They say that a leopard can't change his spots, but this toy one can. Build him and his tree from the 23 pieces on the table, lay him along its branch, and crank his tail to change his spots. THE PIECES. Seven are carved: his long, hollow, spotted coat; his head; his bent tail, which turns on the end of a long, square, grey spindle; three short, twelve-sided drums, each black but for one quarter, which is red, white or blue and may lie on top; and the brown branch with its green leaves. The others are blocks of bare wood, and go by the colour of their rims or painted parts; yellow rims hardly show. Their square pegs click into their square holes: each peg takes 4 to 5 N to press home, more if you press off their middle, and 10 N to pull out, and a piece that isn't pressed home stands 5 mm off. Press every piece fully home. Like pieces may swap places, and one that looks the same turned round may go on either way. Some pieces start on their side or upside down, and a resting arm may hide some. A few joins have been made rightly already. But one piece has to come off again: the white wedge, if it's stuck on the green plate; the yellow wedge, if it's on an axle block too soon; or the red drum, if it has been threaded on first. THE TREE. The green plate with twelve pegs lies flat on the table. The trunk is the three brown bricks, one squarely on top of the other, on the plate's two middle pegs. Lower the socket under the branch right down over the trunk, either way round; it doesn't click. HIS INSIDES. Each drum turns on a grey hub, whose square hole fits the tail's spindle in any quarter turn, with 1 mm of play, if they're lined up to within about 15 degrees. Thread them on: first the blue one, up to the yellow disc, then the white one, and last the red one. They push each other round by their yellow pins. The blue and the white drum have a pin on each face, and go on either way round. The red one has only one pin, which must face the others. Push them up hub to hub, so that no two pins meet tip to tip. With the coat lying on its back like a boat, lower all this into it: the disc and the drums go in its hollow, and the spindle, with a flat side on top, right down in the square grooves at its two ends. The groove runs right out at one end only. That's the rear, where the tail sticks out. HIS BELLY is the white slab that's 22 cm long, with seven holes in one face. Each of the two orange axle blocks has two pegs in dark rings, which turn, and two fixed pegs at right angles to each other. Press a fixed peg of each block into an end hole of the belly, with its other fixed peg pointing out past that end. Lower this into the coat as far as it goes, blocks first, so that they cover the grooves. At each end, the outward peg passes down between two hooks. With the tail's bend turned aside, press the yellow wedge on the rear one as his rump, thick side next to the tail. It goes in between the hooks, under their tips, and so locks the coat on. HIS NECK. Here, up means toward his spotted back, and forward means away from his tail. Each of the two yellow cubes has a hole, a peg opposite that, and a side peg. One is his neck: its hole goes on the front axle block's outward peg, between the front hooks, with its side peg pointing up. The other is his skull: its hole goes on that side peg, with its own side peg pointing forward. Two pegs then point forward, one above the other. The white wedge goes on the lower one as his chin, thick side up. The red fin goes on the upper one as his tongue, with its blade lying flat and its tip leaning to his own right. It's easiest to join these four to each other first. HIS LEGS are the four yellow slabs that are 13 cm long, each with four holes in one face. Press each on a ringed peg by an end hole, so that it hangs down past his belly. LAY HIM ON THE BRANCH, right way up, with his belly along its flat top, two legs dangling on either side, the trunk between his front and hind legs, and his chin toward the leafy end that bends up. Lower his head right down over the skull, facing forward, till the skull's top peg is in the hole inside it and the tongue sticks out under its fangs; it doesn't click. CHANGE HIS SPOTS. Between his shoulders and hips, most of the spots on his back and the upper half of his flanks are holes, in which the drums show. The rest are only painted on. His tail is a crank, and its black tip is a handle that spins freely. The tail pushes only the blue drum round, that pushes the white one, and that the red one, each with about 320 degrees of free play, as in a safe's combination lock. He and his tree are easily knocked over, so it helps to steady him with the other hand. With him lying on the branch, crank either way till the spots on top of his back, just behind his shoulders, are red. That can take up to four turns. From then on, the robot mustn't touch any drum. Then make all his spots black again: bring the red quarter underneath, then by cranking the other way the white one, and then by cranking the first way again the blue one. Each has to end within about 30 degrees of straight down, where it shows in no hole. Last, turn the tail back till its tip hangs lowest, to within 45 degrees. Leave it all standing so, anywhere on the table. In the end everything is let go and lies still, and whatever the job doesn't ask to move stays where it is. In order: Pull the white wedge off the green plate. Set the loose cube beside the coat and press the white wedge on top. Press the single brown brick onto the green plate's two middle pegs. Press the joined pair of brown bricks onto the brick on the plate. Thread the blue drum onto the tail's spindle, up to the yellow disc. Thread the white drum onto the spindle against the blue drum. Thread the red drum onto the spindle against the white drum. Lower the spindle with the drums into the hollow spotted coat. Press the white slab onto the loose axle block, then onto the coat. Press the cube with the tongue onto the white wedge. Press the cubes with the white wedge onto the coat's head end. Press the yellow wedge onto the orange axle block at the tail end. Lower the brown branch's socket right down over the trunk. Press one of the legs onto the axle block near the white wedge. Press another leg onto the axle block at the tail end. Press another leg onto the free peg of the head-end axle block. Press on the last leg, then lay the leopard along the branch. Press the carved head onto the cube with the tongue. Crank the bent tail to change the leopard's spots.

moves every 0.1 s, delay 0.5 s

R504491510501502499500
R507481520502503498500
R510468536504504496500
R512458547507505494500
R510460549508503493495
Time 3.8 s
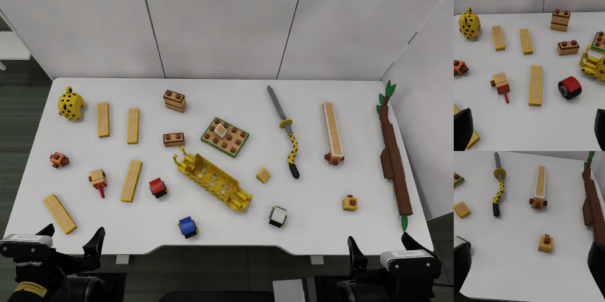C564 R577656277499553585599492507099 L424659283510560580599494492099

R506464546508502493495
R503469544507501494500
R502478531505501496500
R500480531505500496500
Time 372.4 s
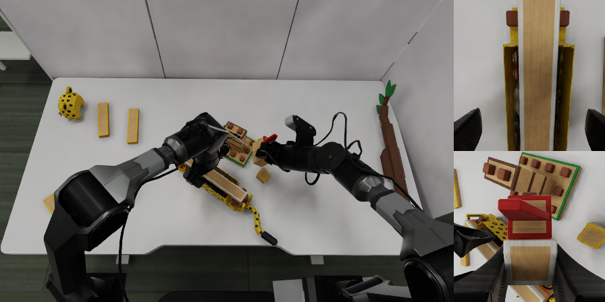C564 R525678332446574539577563487031 L488693327500600502558499582084

R502489500485515515490
R502488500485515516490
R502488500486515516490
R502486501486514517490
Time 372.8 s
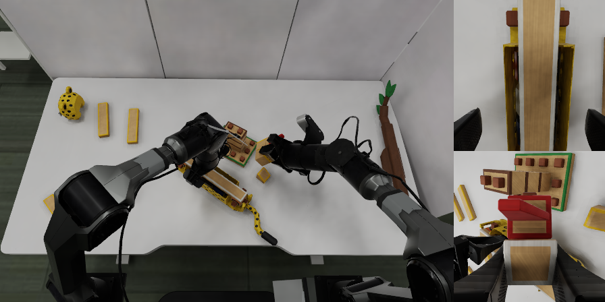C564 R527676332442572538563570465031 L488693327500600502558499582084

R502486501486513516490
R501490500489509512490
R500491500491508510490
R500491500492507509490
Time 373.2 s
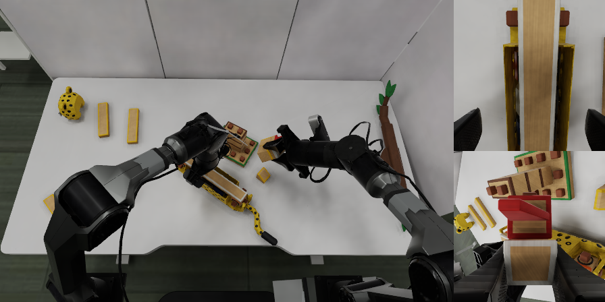C564 R528672333437568538543571445031 L488693327500600502558499582084

R501490500491508510490
R500492500493506508490
R500492500493505508490
R500492500493505508490
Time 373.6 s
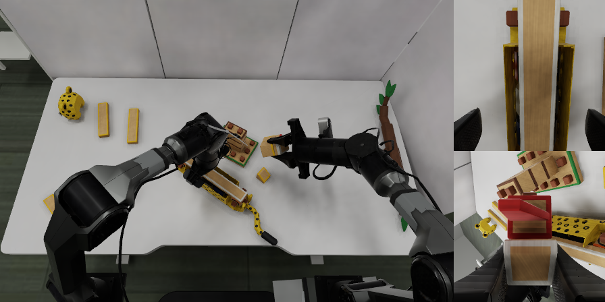C564 R529669334432563539524569432031 L488693327500600502558499582084

R500493499495504507490
R499496499497503504490
R499498499498501502490
R499500498
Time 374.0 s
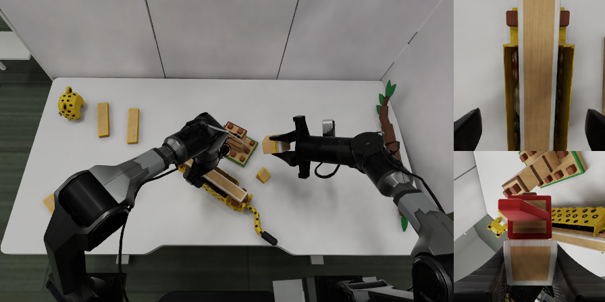C564 R529666334430559540513565425031 L488693327500600502558499582084

R499501498
R499501498
R499500498
R499501498
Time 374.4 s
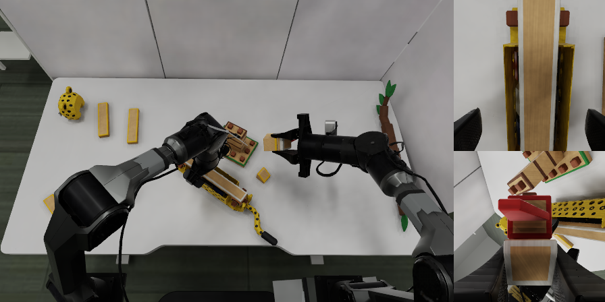C564 R530664334429557541507563423031 L488693327500600502558499582084

R499501498
R499501498
R499501498
R499501498
R499501499
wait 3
L499509501502500502500
L499517503504500504500
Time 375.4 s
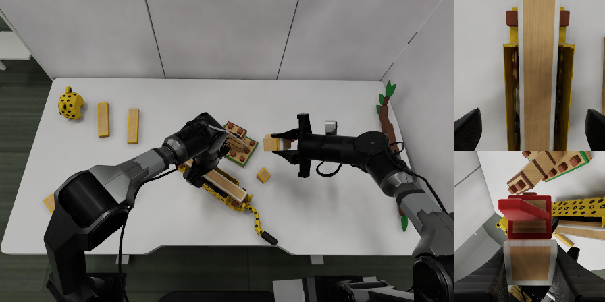C564 R530664334428557540506563422031 L488693327500600502558499582084

L500521505505500505500
L502518506505500502500
L504515507504500499500
L506513509504500496500
L507514509505500495500
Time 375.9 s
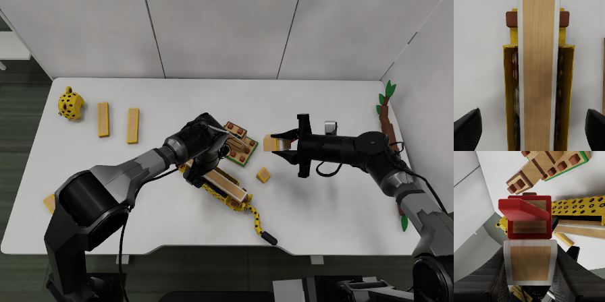C564 R529664334428557540506562422031 L488694327499600502558499582084

L507516510505500495500
L506518509504500496500
L504519507503500496500
L503520506502500497500
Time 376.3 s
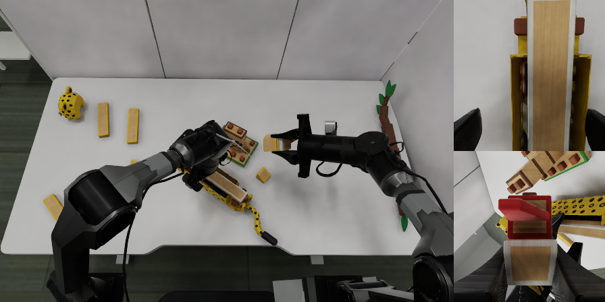C564 R529664334428557540506562422031 L485698326491600503558503581084

L502520504
L501518503
L503513504502499497500
L507505508503499495500
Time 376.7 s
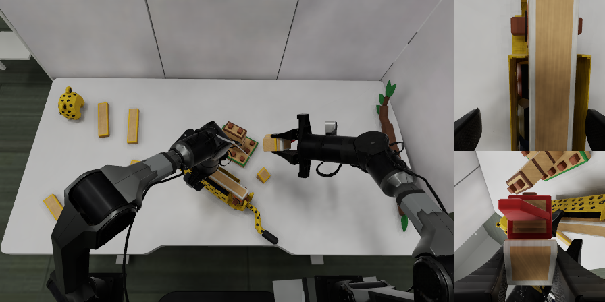C564 R529664334428557540506562422031 L486699328493600506558499581084

L508503509504499494500
L508503509504500494500
L509503510504500494500
L509503510504500494500
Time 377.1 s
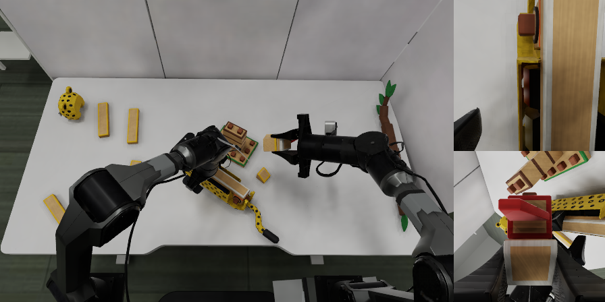C564 R529664334428557540506562422031 L485704326490599504559503581084

L509503510504500494500
L509503510504499494500
L509503510505499494500
L510503509504500494500
L510503509504500494500
L509503508504500494500
L509503508504500494500
L509503508504500495500
L509502508504500495500
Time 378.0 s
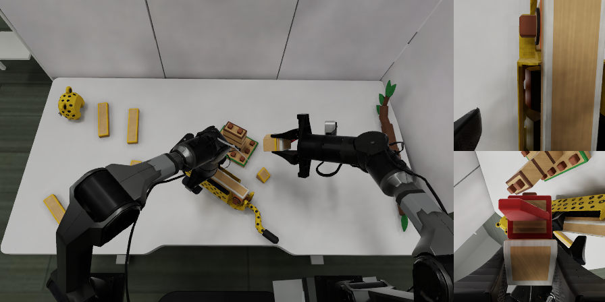C564 R529664334428557540506562422031 L484704326490599503558503581084

L509502508504500495500
L509502508504500495500
L509502508504500495500
L509502508504500495500
L508502507503500495500
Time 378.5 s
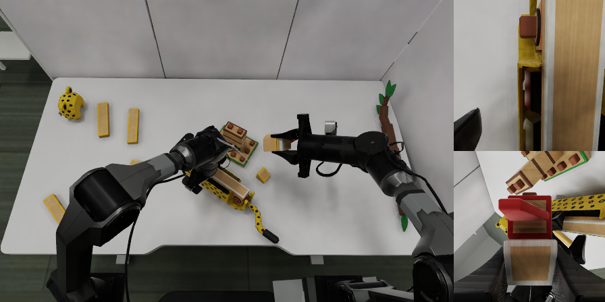C564 R529664334428557540506562422031 L484704327490599504558503581084

L505502505502500497500
L503501502
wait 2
L500500499
L499499498501499499500
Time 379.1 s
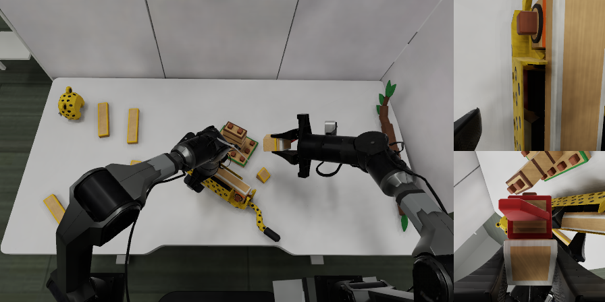C564 R529664334428557540506562422031 L486705328493600506559499581084

L499499496
L499499494500500499500
L498499494
L499497494
L500496495
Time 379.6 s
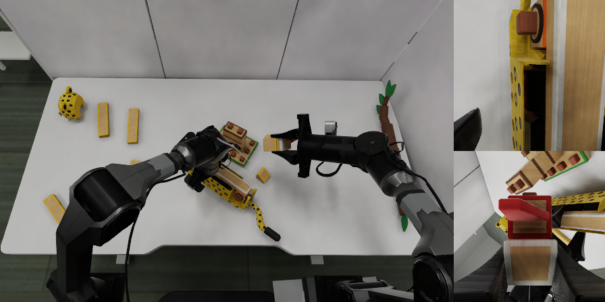C564 R529664334428557540506562422031 L486705328494600507559498581084

L500496495
L501496496
L501496496
L501496497
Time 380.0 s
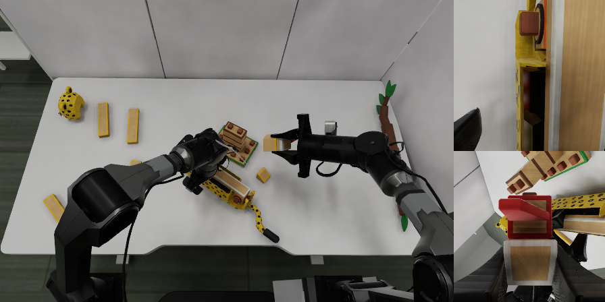C564 R529664334428557540506562422031 L485706327493600506558499582084

L501496497
L502497497
L502497498
L503497498
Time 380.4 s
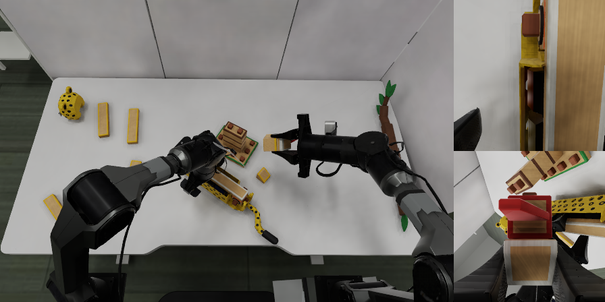C564 R529664334428557540506562422031 L484706325493600505558500581084

L503497498
L503494499
L503491500500501497500
L503488500500501497500
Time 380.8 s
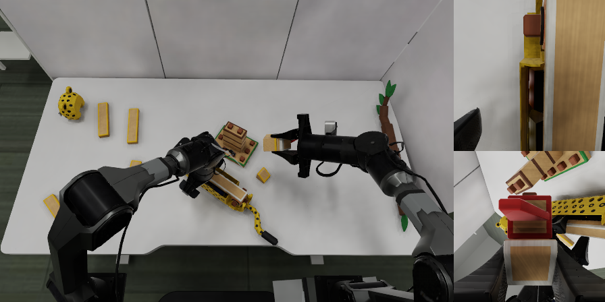C564 R529664334428557540506562422031 L483705324493600506558499582084

L502485500499501496500
L501483500499500496500
L501482501499500496500
L502482502499500497500
L502481502499501497500
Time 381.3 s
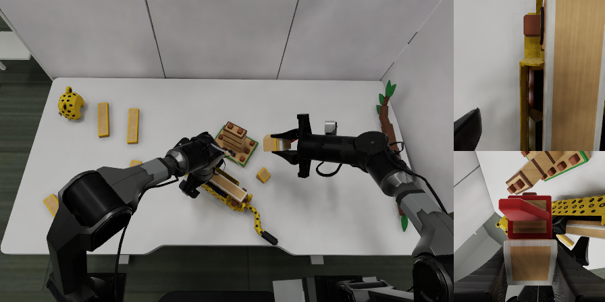C564 R529664334428557540506562422031 L483705324494600506558499582084

L502482502499501496500
L501482501499501496500
L502483501499501496500
L502484501500500497500
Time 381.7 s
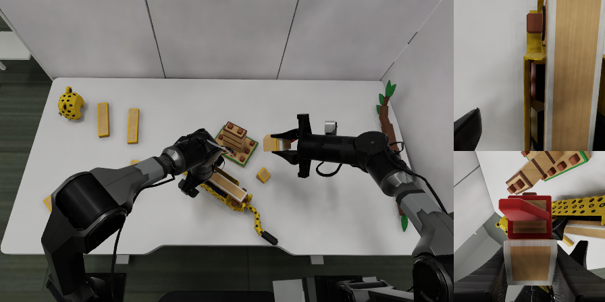C564 R529664334428557540506562422031 L483701324497600504558499582084

L502488502
L502491502
L502492502
L502492502
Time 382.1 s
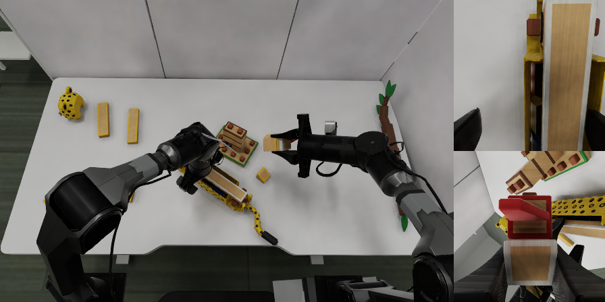C564 R529664334428557540506562422031 L483698324499600502558499582084

L502493502
L502493502
L502493502
L501493502
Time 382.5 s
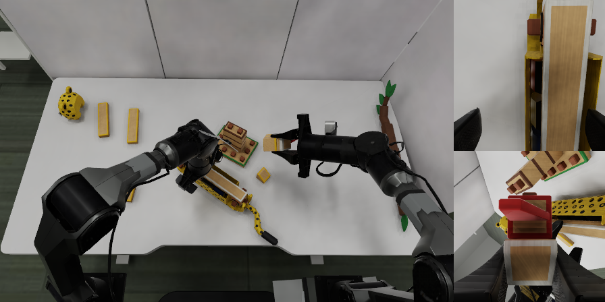C564 R529664334428557540506562422031 L483696324500600501557499582084

L501493502
L502494501
L501495501
L501496501
L501495501
L501496501
L501496501
L501496501
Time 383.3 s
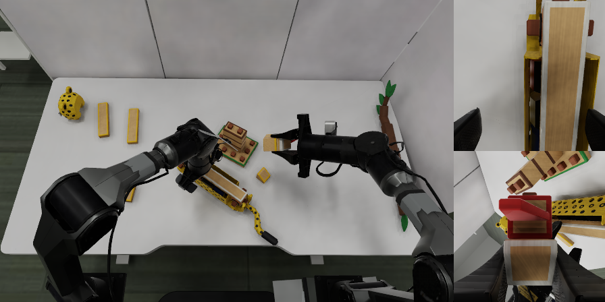C564 R529664334428557540506562422031 L483695324501600502557498582084

L501496501
L501496501
L501496501
L501497501
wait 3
L502500502500501500514
L504501504500501500514
L505502506500501500507
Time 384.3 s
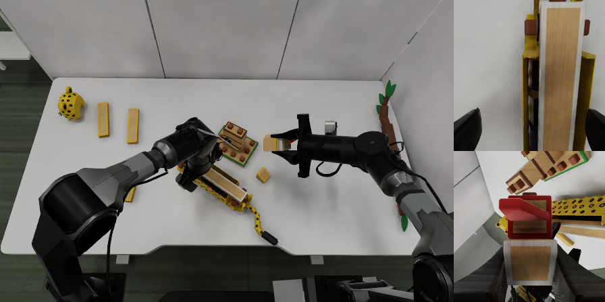C564 R529664334428557540506562422031 L484694324501600502557497582084

L506504506
L507505505
L508505505
L507505504
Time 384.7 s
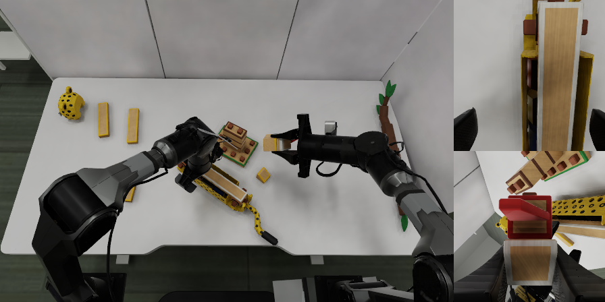C564 R529664334428557540506562422031 L484694325502600503558497582094

L506505502
L503505500
L502505499
L501508498
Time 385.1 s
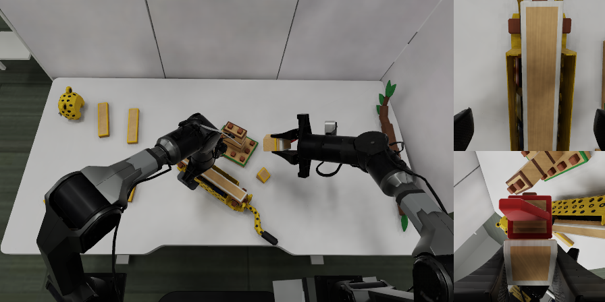C564 R529664334428557540506562422031 L486693327503600503558496581098

L501511498500501502500
L501514498
L501516498501501503500
L500518498501501504500
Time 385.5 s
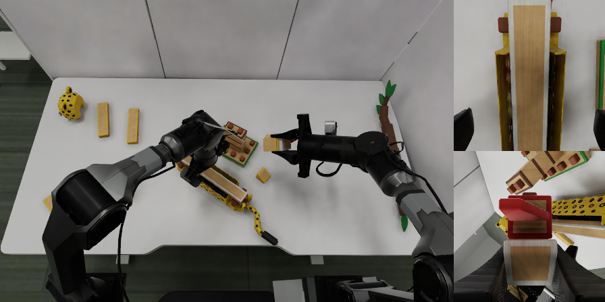C564 R529664334428557540506562422031 L488693329502600503558496581098

L500519498502500504500
L499519498502500504500
L499519498502500503500
L500518499501501503500
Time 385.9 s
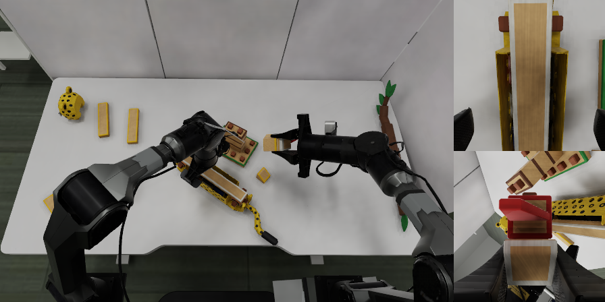C564 R529664334428557540506562422031 L488694329502600503558497581098

L500517499501501503500
L500514498501500503500
L499513498501500503500
L499514498501500503500
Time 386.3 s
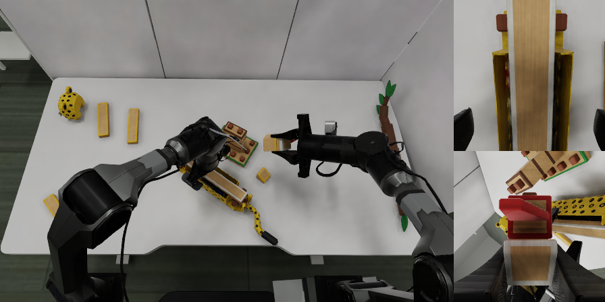C564 R529664334428557540506562422031 L488698328499600505558497581098

L499514498501501503500
L500513498
L500511498
L499509498
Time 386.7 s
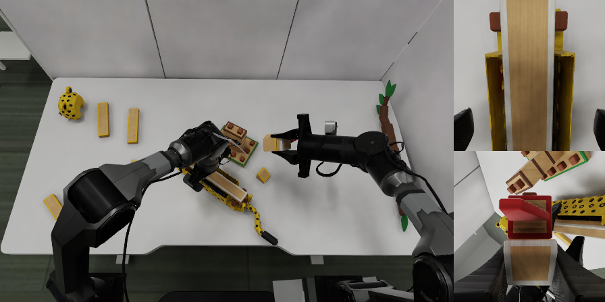C564 R529664334428557540506562422031 L488701329498600506559496581098

L499508497
L499508497
L499508497
L500507498
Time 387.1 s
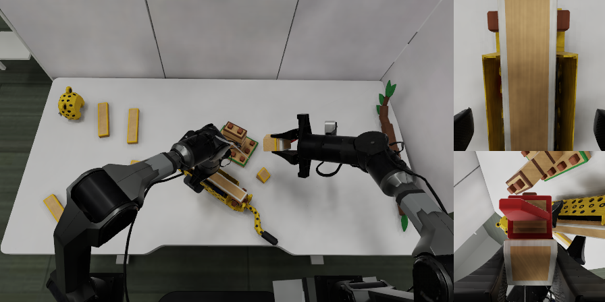C564 R529664334428557540506562422031 L488703329497600507559496581098

L500507498
L500507498
L500507498
L500507498
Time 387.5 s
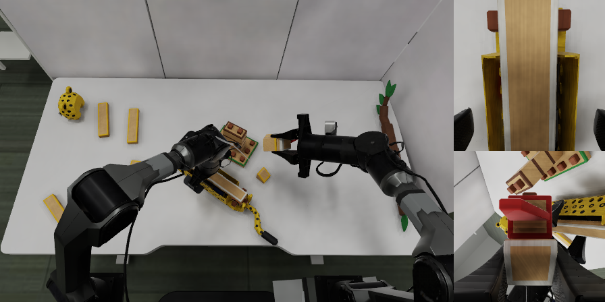C564 R529664334428557540506562422031 L488703329496600507559496581098

L500507498
L499506498
L499504498
L500502499
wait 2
L500501500500500500460
L500501500500500500460
L500500500500500500460
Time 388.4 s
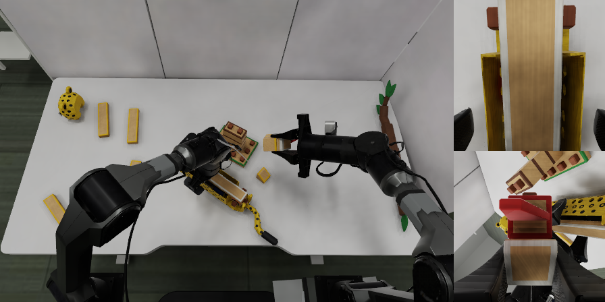C564 R529664334428557540506562422031 L487705328495600507559497581098

L500500500500500500460
L499500500500500500460
L499500500500500500460
L500500500500500500460
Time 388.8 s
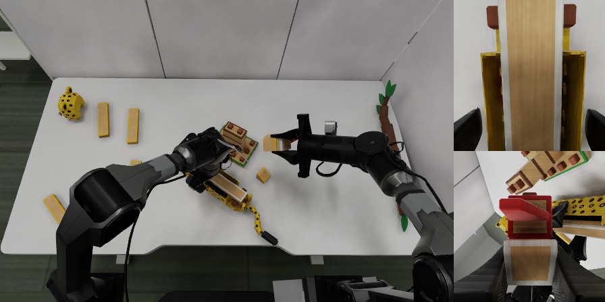C564 R529664334428557540506562422031 L488705328495600507559497581074

hold
hold
hold
hold
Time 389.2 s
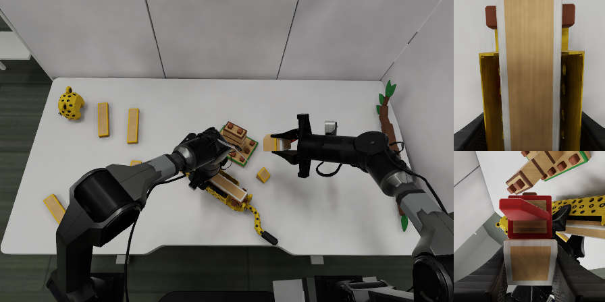C564 R529664334428557540506562422031 L488705328495600507559497581063

L498487498501500499490
L497473497502499498490
L497460496505499495490
L498449497508499492490
L499446498510500491490
L500450501511506491490
L500454503512512492490
L500460505511518494490
L501464506511522496490
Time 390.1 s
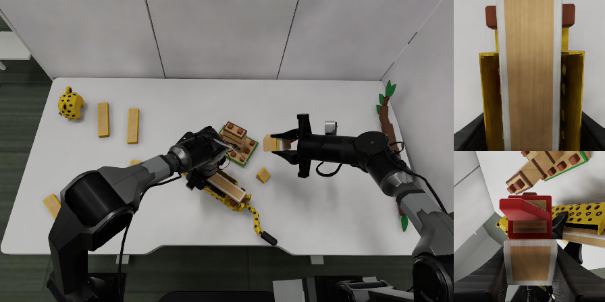C564 R529664334428557540506562422031 L486699327497600509559494581063

L501467507511524497490
L500469507511524498490
L499472508510524499490
L499474508510524500490
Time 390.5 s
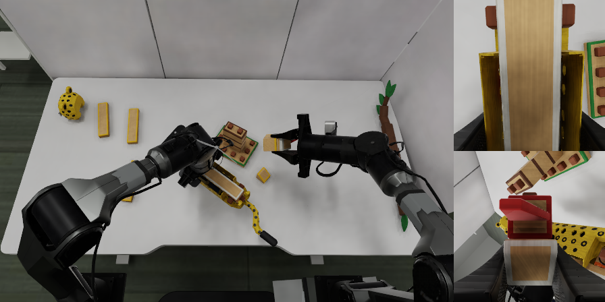C564 R529664334428557540506562422031 L485687326504598517561484578063

L499477507510524501490
L499479506509523501490
L499481505509523501490
L500482505509523502490
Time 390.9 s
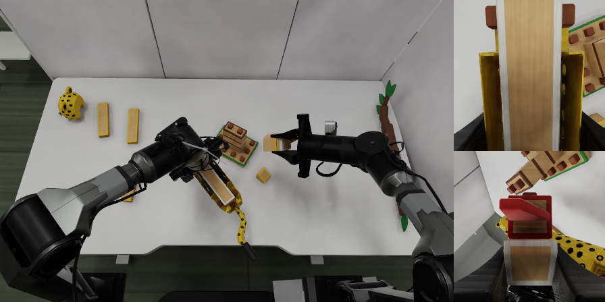C564 R529664334428557540506562422031 L485679327512597523580477555063

L501483505508523502490
L501484504508523502490
L501484504508523502490
L500485503508523502490
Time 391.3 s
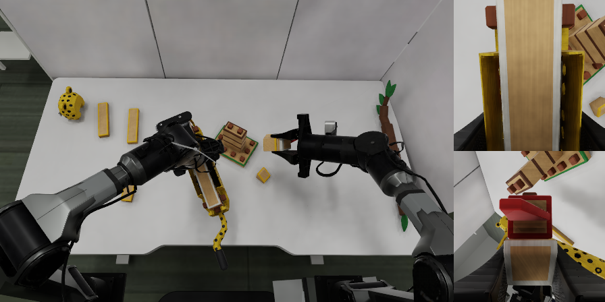C564 R529664334428557540506562422031 L484675328515595526592477531063

L500485503508523503490
L500486503508523503490
L500487503509523503490
L500487503509523503490
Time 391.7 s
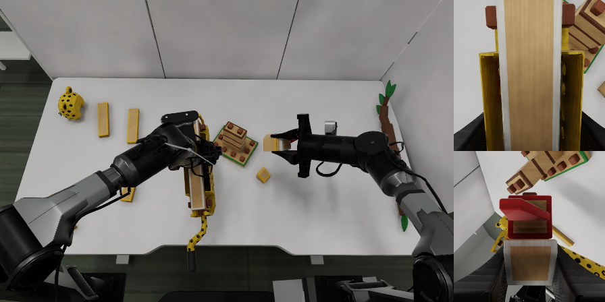C564 R529664334428557540506562422031 L484674328516595526598482504063

L501487502508523503490
L501488501508523503490
L500488501508523503490
L500489501508522503490
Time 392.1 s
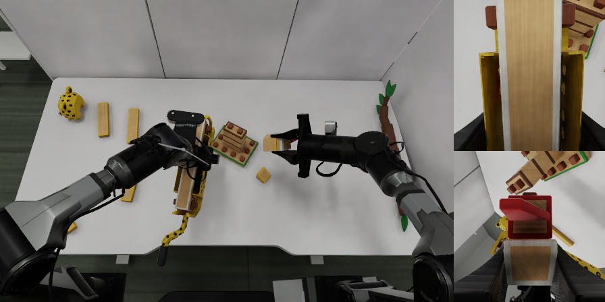C564 R529664334428557540506562422031 L482673328517595526597489478063

L500489501509522504490
L500490500509522504490
L499490500509523504490
L499491500508523504490
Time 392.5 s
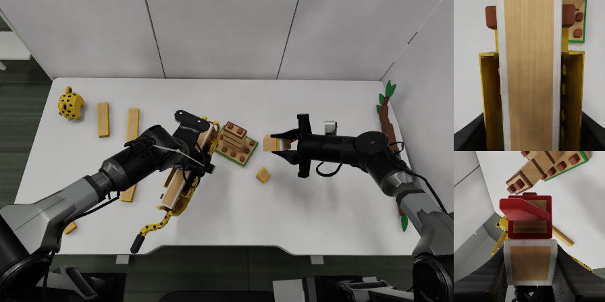C564 R529664334428557540506562422031 L482674327517595526589496456063

L500491500508523504490
L500491499508522504490
R496504495496499502490 L500492499509522504490
R493509491493498503490 L499492499509522504490
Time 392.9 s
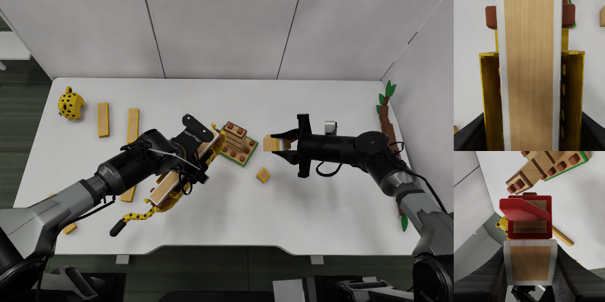C564 R529664334428557540506562422031 L481674326517595526573506432063

R488515484488497505490 L499491500509522504490
R486518480486497505490 L500491500508521504490
R488516482487498505490 L501490502507516502490
R490513483489498504490 L502490502506513500490
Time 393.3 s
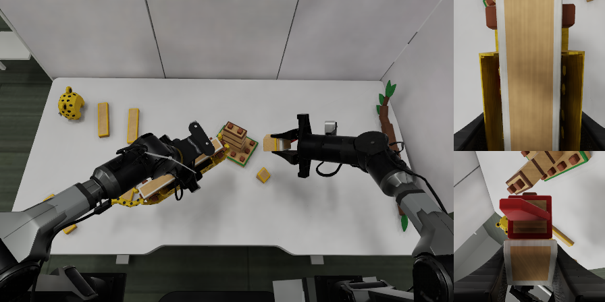C564 R529664334428557540506562422031 L479676324516595526552514416063

R491511485490498504490 L502490502506511500490
R491510486491498503490 L502490502505510499490
R492509487491498503490 L502489503505508499490
R494508489493499503490 L502489504505506498490
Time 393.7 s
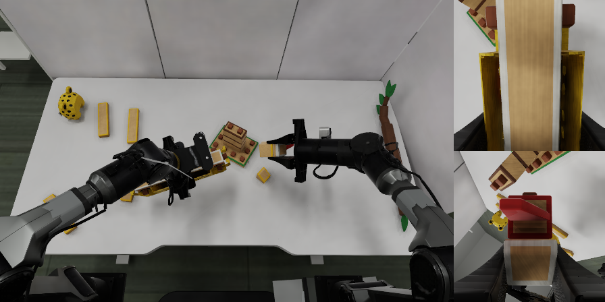C564 R527668331425558532505554416031 L478677322515595527529522407063

R495507489493499503490 L503489504505506498490
R495507489493499502490 L503489504505506498490
R494507489493498502490 L503489504505506499490
R494507489493498502490 L502489504505505498490
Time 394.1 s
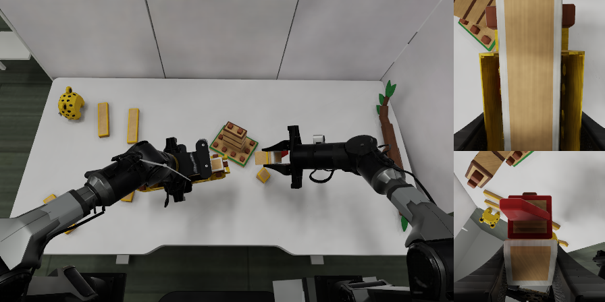C564 R524671327422558526505546411031 L478678321515595526515524404063

R496505491495499502490 L502488504504504498490
R497503493497499501490 L502488505504502497490
R498503494 L503488505504501497490
R498502495 L503488505503500496490
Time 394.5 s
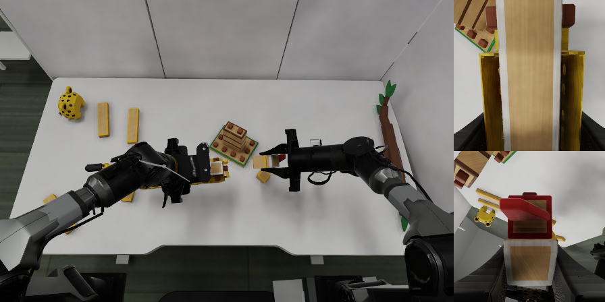C564 R523672325421557522505541409031 L477678320515595527508526404063

R498502495 L503488505503500496490
R498502495 L503488505504500496490
R498502495 L503488505504500497490
R499502495 L503488505503500497490
